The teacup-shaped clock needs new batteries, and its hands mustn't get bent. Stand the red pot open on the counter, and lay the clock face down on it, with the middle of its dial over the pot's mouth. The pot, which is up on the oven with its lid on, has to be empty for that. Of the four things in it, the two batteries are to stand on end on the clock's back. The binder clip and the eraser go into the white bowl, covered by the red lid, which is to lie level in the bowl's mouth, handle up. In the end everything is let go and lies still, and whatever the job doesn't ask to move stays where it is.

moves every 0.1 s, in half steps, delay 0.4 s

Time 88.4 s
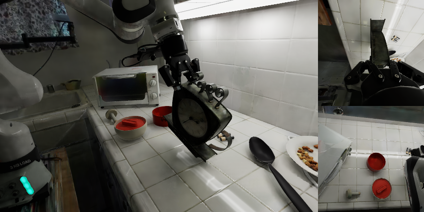C521 R522541380525593473580496560051e388453390

R487468559549456481490
R489474560551456477490
R490476561553456476490
R491474563554456475490
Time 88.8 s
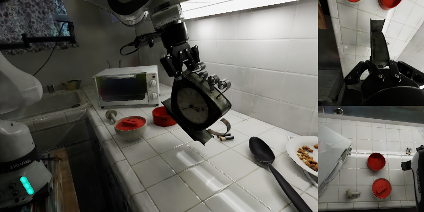C521 R522537387527596497571482568051e385452390

R495472565555456473490
R496474571557456474490
R494474574560454477490
R494474579561454478490
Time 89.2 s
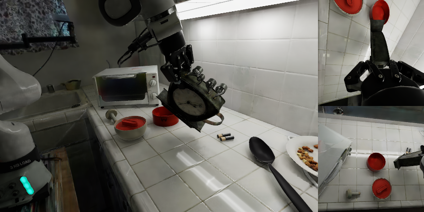C521 R520539396531590529555458572051e384452387

R496472580564454478490
R490476583565454476490
R483480586566454474490
R470492590569456473490
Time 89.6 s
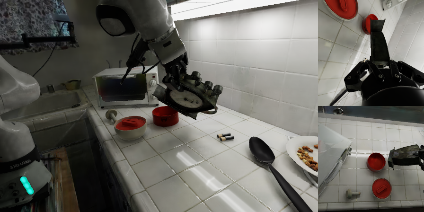C521 R518542404529576558538435566051e387452383

R457502593570456471490
R448512588566460474490
R446520580562466477490
R460520562552474478490
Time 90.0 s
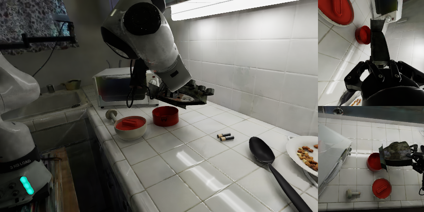C521 R513548414519555582522417551051e396454377

R475518548544482481490
R493512530534490484490
R505508521525494486490e548528491
R513490514520498488490e533518502
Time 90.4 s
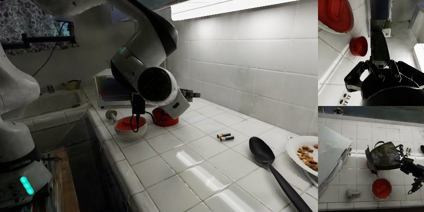C521 R504559426505532595509405531051e408458370

R519480510516498488490
R518474509511498488490
R516466508510498490490
R517460507510500490490
